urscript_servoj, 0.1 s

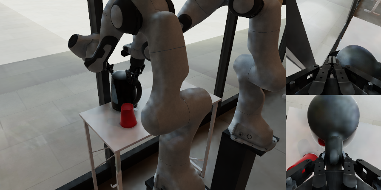R joints 73 10 -40 -128 2 149 -25, 510 61 202, 25 5 -97, 21 -98 0, 31. L joints -4 20 4 -110 -62 128 59, 657 117 221, 22 -68 -70, -91 -40 10, 1. Camera -414 709 739, 69 -53 -49, -61 -79 0
servoj([1.2673, 0.1724, -0.7045, -2.2320, 0.0330, 2.6025, -0.4414]) # right
rq_move(161) # right
servoj([-0.0783, 0.3507, 0.0671, -1.9285, -1.0754, 2.2407, 1.0371]) # left
rq_move(251) # left

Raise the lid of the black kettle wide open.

servoj([1.2635, 0.1819, -0.7066, -2.2250, 0.0334, 2.6227, -0.4420]) # right
rq_move(255) # right
servoj([-0.0827, 0.3093, 0.0645, -1.9715, -1.0600, 2.2151, 1.0308]) # left
rq_move(254) # left
